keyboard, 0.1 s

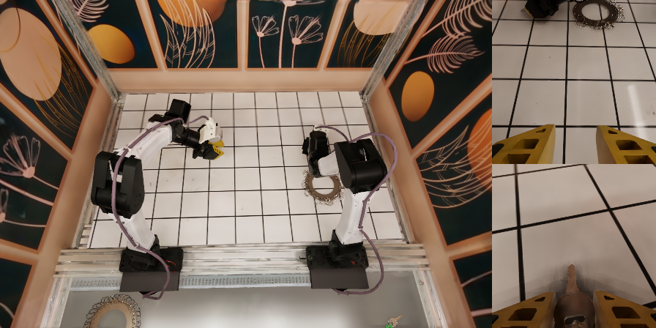R 299 939 625, 18 54 82, 98 0 -21, 23. L -75 793 491, 82 57 1, 2 -1 -100, 25. Camera 957, 1 88 48, 100 -2 0

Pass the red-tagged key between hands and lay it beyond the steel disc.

R> x23
